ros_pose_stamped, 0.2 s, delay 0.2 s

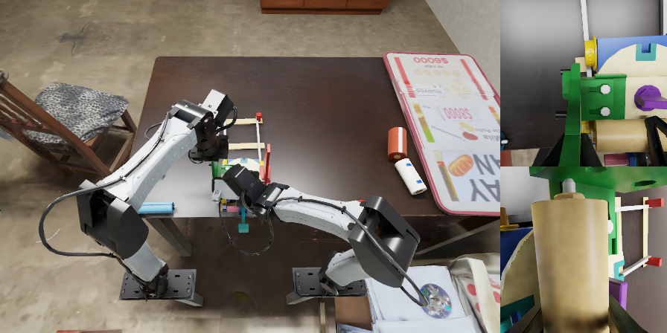R 284 8 113, 68 22 -70, 72 -3 70, 36. L 322 90 197, 27 -2 -96, -4 -100 1, 8. Camera -98 -2 843, 51 -2 -86, -2 -100 2
right_pose: {position: {x: 0.2838, y: 0.0077, z: 0.1134}, orientation: {x: 0.631, y: 0.671, z: 0.341, w: 0.188}}
right_gripper: {position: 0.0357}
left_pose: {position: {x: 0.3220, y: 0.0900, z: 0.1973}, orientation: {x: 0.991, y: -0.021, z: 0.134, w: 0.007}}
left_gripper: {position: 0.0079}

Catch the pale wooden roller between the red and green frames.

right_pose: {position: {x: 0.2951, y: 0.0089, z: 0.1193}, orientation: {x: 0.631, y: 0.667, z: 0.345, w: 0.193}}
right_gripper: {position: 0.0000}
left_pose: {position: {x: 0.3206, y: 0.0908, z: 0.1973}, orientation: {x: 0.991, y: -0.020, z: 0.131, w: 0.004}}
left_gripper: {position: 0.0000}
